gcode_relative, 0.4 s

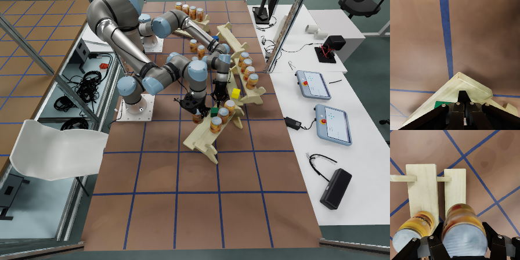R 438 -597 238, 0 0 -100, -80 59 0, 65. L 582 -401 58, -8 -56 -82, 100 -1 -9, 0. Camera 428 -1130 1005, -1 49 -87, 100 0 -1

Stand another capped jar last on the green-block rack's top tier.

T1 G91 G1 X-0.3 Y-1.1 Z-1.0 A0.0 B0.0 C0.0 S24.8
T2 G91 G1 X0.0 Y0.0 Z0.0 A0.0 B0.0 C0.0 S0.3
